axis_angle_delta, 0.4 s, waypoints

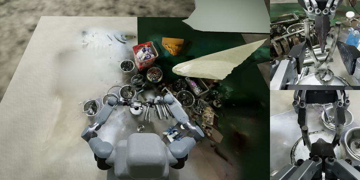R 447 -38 340, 0 85 -53, 100 0 1, 0. L 449 -36 346, -1 -96 -26, -100 1 -1, 49. Camera 60 46 1557, 41 -1 -91, -1 -100 1

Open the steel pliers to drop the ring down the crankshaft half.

right position: -0.2 -0.1 0.3; rotation: -0.06 -0.71 -0.70 0.2
left position: -0.2 0.2 0.1; rotation: 0.45 0.53 0.72 0.7; gripper: 1.1
